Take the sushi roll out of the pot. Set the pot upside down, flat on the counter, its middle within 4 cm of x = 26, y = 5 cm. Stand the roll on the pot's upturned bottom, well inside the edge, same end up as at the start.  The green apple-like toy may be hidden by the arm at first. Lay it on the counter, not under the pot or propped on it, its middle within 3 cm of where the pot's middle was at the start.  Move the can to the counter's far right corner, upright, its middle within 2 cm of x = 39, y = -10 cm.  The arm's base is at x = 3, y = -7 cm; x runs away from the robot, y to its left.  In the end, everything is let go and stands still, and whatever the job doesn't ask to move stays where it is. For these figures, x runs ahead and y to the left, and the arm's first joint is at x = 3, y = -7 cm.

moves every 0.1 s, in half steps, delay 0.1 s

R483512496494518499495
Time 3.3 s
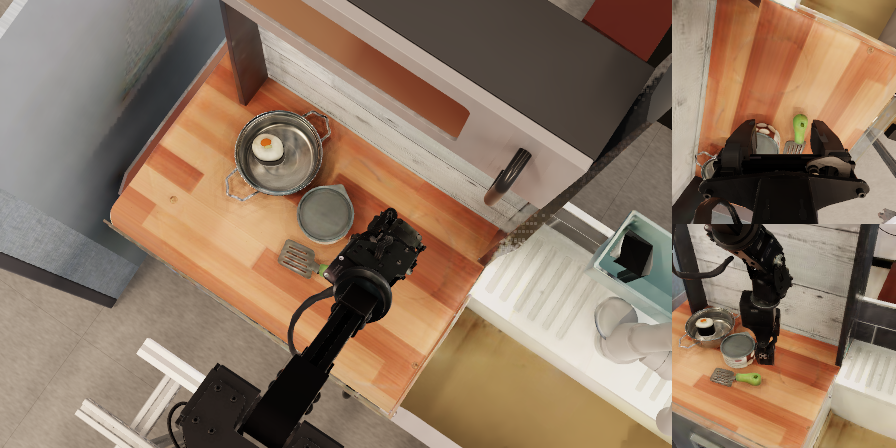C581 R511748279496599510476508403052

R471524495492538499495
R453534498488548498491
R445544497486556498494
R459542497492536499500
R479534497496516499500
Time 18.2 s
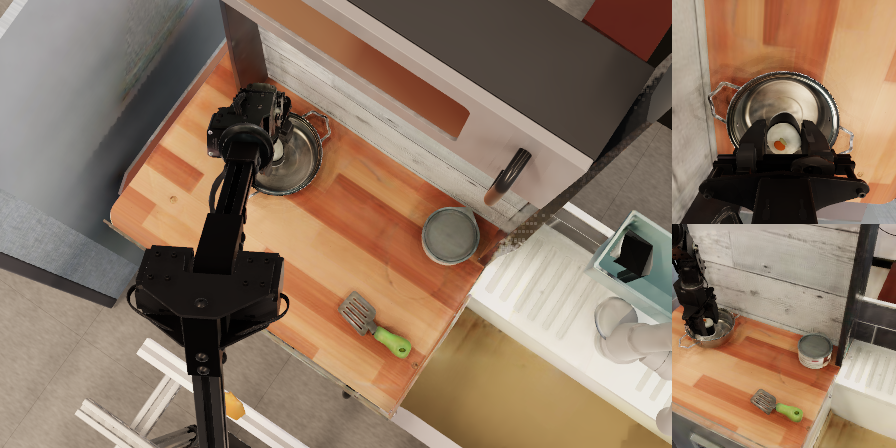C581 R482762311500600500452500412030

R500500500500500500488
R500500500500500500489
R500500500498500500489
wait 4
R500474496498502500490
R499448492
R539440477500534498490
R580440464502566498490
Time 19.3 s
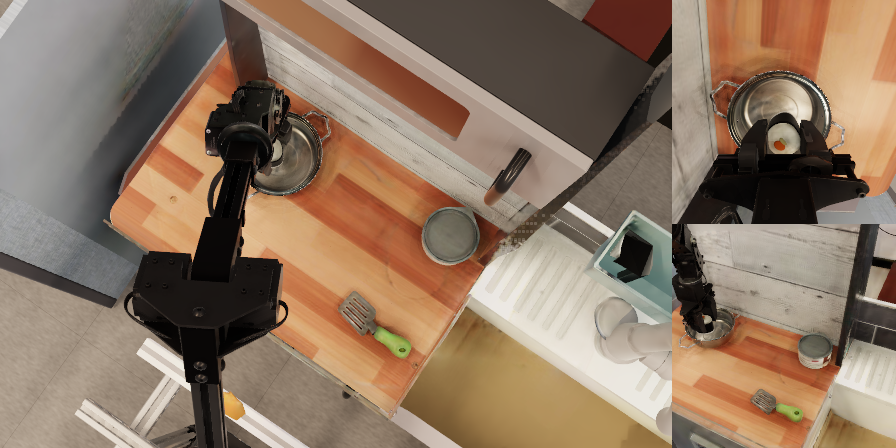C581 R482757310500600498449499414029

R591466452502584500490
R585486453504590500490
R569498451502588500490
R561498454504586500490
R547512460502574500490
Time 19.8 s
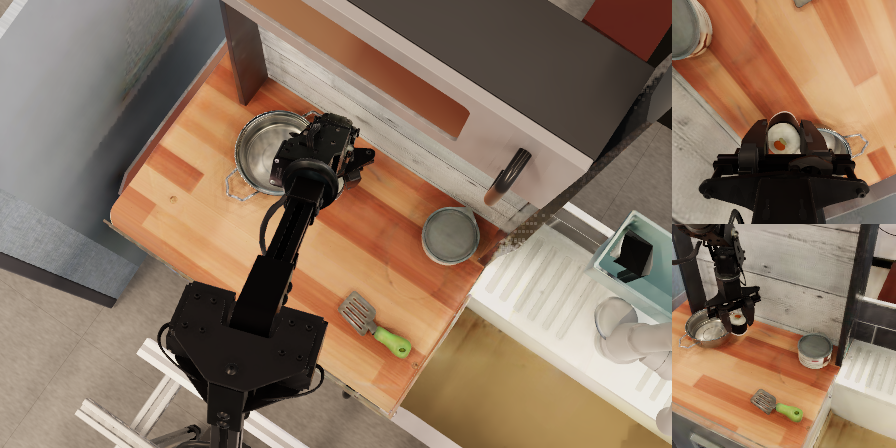C581 R501753298500600499402500479029

R536528467500562500490
R518548480498536500490
R507558489498510500490
R500548496498504500490
R500530504502504502490
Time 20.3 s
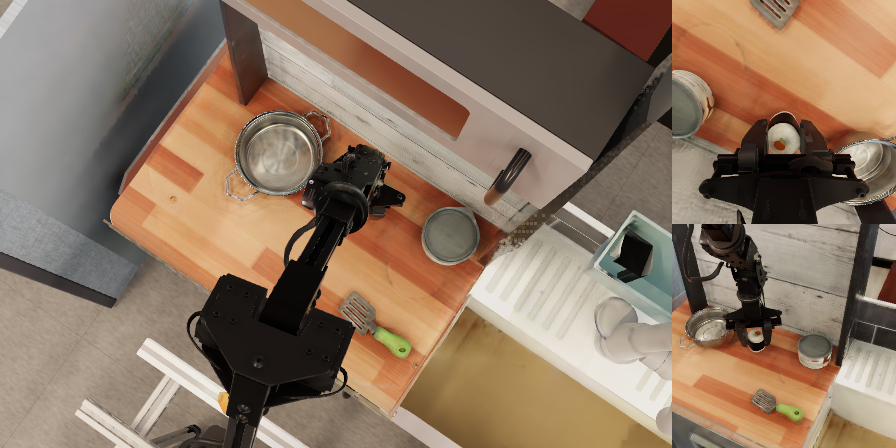C581 R506760294501600500400501507029

R497512504502500500490
R492504499498494500490
R494502499498496500521
R496502497498500500521
R498502498498500500514
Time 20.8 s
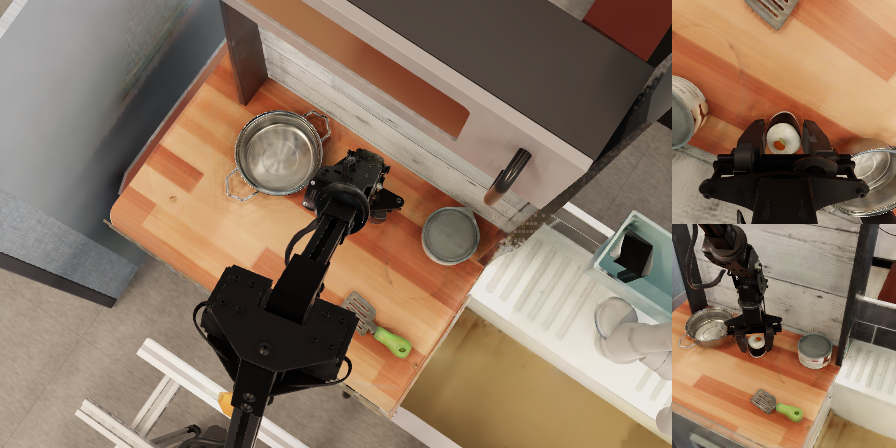C581 R506763294500600500400501507041

hold
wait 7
R503478494
R507454489498498502500
R494442499503526508500
R477440513510552513500
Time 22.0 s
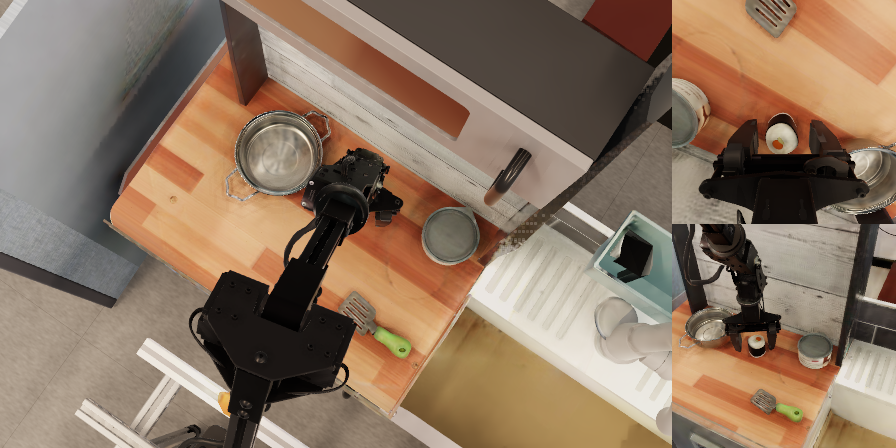C581 R505759293499600498400499509049

R456464522514566518489
R445484529518568518489
R447496527515570520488
R453498524513570523493
R471508514508546513495
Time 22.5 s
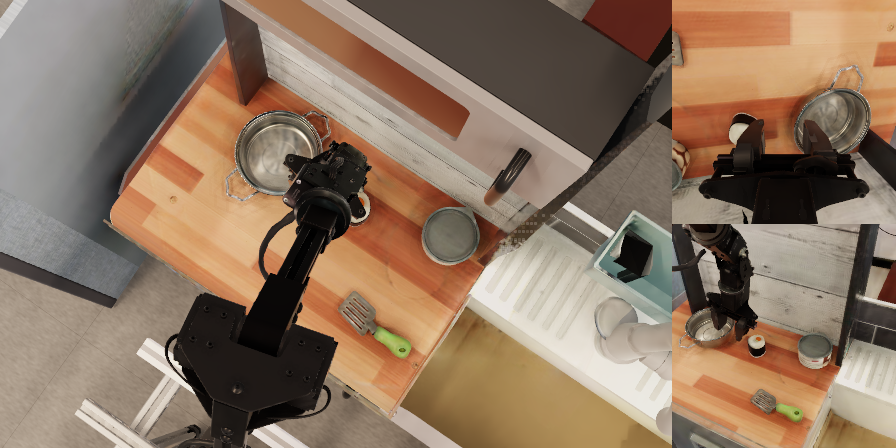C581 R494754298485598513425480563034

R483520506503522506500
R496510502502510504500
R504500500
R508498499
R504498500
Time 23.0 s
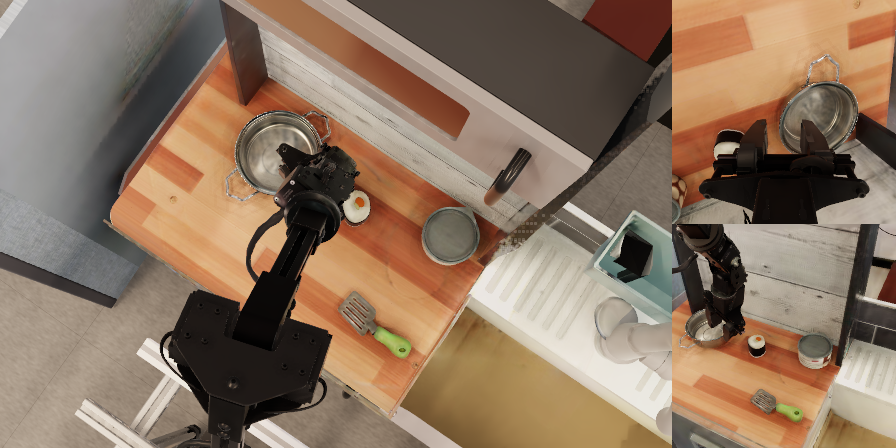C581 R491756300484597519436475573031

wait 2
R503510508502500498500
R504524514504500498500
R496532513502498500500
R489530511
R496518502
R503508494498502500500
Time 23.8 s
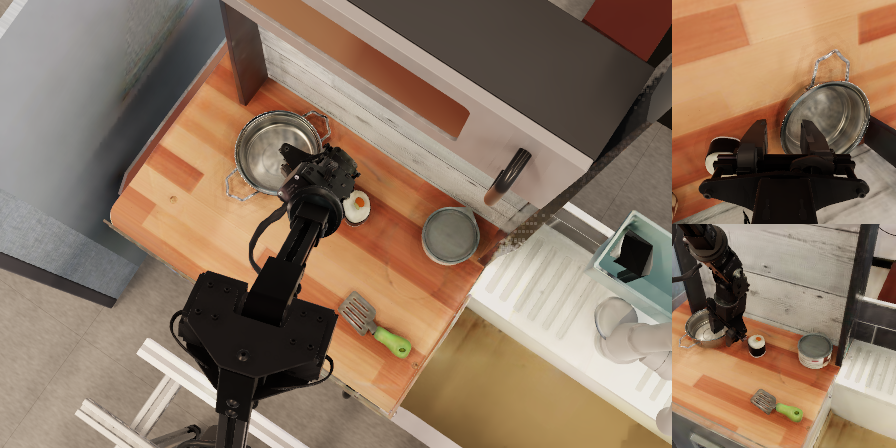C581 R491761302484597519437475573031

R505500495498504500469
R502500500500502500469
R502500500500502500483
R502500500500500500492
R502500500500502500492
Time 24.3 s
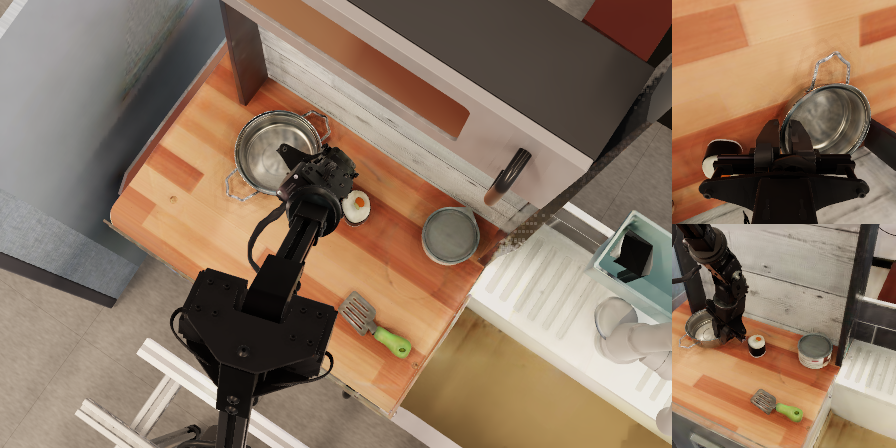C581 R491762302484597519437475573008

R502500500500502500492
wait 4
R500474496
R497448492496502502492
R475412495489486489492
R459384507487470477492
R466402502479462460492
R483432490469462447492
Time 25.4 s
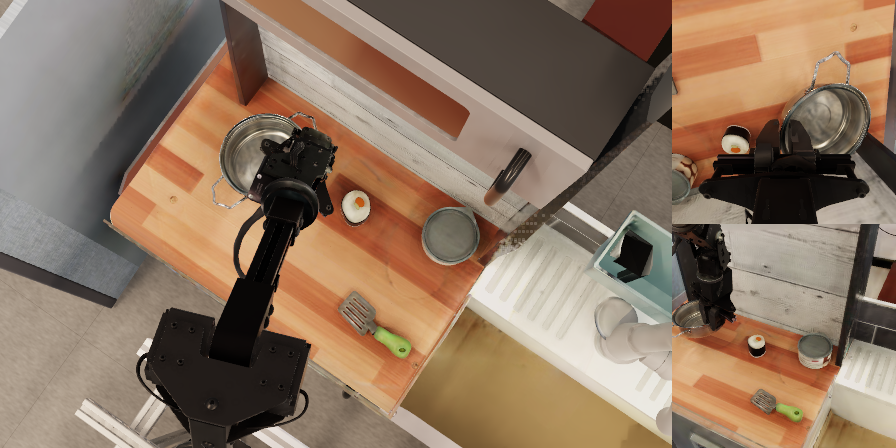C581 R487745299498600502425497567008

R491456477463464444492
R493462477465466444492
R493468473465468442492
R494474467464470438492
R496480468468470435492
